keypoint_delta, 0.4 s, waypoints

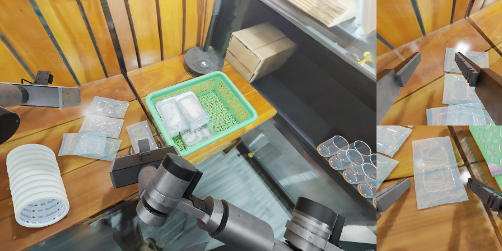R -72 539 212, -18 75 63, 96 0 28, 84. L -304 450 336, 0 76 64, 100 0 0, 50. Camera 559, 11 87 49, 99 -12 0

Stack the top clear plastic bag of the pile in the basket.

R501503499504501500496501497 L500500500
